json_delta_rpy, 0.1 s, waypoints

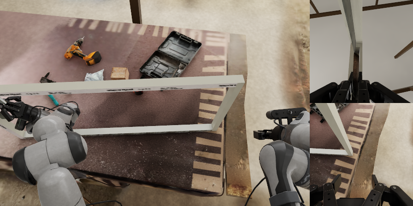R 344 -461 387, 45 0 -89, 0 -100 0, 67. L 565 655 426, 3 54 84, -100 4 1, 12. Camera 64 -13 1193, 49 -2 -87, -7 -100 -2

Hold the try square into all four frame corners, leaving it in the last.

{"right": {"position": {"x": -0.3, "y": -0.6, "z": 0.6}, "rotation": {"roll": 0.2, "pitch": 0.2, "yaw": 0.1}}, "left": {"position": {"x": 0.0, "y": 0.7, "z": 1.6}, "rotation": {"roll": -0.4, "pitch": -0.4, "yaw": 0.0}, "grip": 0.00}}
